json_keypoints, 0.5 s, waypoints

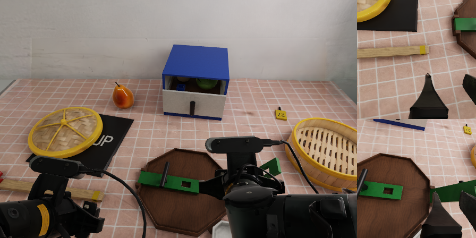R 261 -94 123, 68 -19 -71, -9 -98 17, 34. L 203 215 99, 51 -8 -86, -19 -98 -2, 50. Camera 15 33 510, 74 -1 -67, -1 -100 1
{"right": {"points": [179.4, -71.1, 207.5, 263.8, -67.2, 118.1, 258.8, -120.1, 127.3]}, "left": {"points": [141.5, 225.1, 202.0, 195.7, 180.5, 98.5, 209.3, 249.5, 99.8]}}

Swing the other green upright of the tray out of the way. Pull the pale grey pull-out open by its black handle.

{"right": {"points": [265.5, -49.8, 196.2, 338.1, -30.1, 97.2, 338.8, -94.3, 106.3]}, "left": {"points": [170.4, 132.9, 190.2, 226.1, 123.2, 81.8, 238.3, 166.4, 94.2]}}
